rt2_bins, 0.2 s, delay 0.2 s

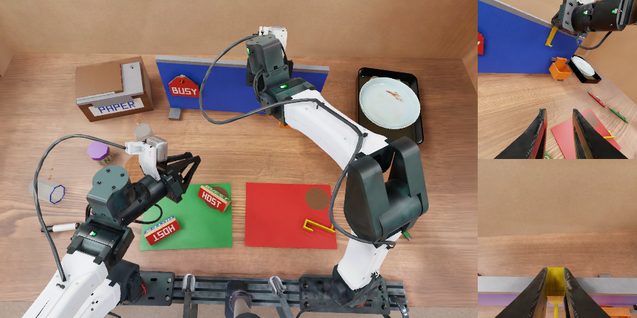R 508 -67 233, 88 -6 -47, -7 -100 -2, 16. L 246 104 209, 73 -66 -20, -52 -72 47, 26. Camera -47 1 799, 45 0 -89, 1 -100 1

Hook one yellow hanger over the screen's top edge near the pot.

0 129 126 128 128 128 128 255 128 128 128 128 128 128 183
